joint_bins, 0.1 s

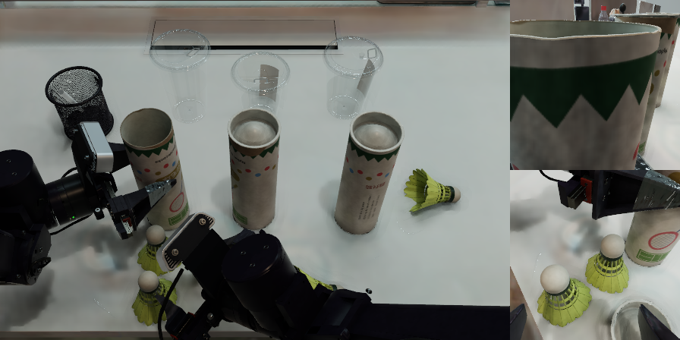R joints 55 105 54 20 1 -1, 285 105 85, 49 70 -51, 82 -57 -1, 80. L joints 0 116 47 65 62 6, 431 151 118, 47 -88 -4, -88 -47 -1, 65. Camera -4 9 702, 59 1 -81, 1 -100 -1

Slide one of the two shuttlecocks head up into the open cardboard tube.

130 131 132 127 128 128 233 128 128 128 128 128 128 71
